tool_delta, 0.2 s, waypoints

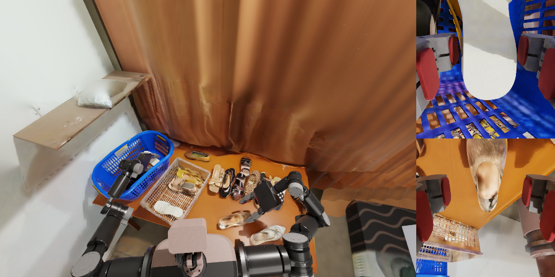R 195 1132 392, -51 85 -11, 21 0 -98, 101. L -475 1157 809, 11 80 59, 49 -56 66, 85. Camera 1268, -3 74 67, 100 4 0

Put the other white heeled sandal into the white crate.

R500500500500500500499 L500500500500500500501
